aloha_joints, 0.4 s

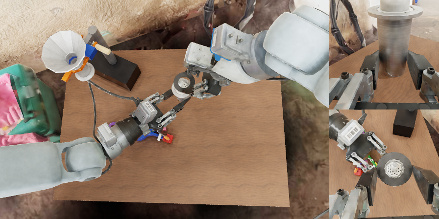R joints 7 18 -68 106 40 -17 -39, 389 -169 307, 11 57 -81, 98 -17 1, 48. L joints 36 -65 62 -76 -34 -26 -20, 395 -157 192, 61 -78 -17, -79 -61 0, 34. Camera 147 -199 967, 26 11 -96, 3 -99 -11
[0.636, -1.138, 1.086, -1.326, -0.597, -0.456, -0.343, 0.33, 0.123, 0.322, -1.192, 1.854, 0.692, -0.297, -0.677, 0.47]

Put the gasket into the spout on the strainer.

[0.636, -1.138, 1.086, -1.326, -0.597, -0.456, -0.343, 0.19, 0.117, 0.356, -1.193, 1.836, 0.689, -0.297, -0.670, 0.40]
